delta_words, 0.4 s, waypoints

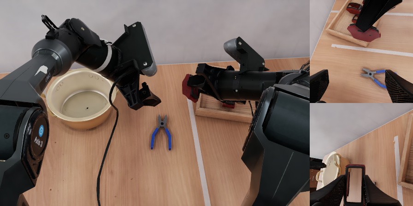R 95 584 504, -67 53 51, 66 74 10, 29. L -11 570 487, 60 77 21, 24 7 -97, 81. Camera 713, 0 79 61, 100 0 0

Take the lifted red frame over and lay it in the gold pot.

R left 5 up 9 near 2 tipaway 1 ccw 1 tipleft 2 close 7 L right 37 up 10 away 7 tipaway 3 cw 8 tipright 2 open 1
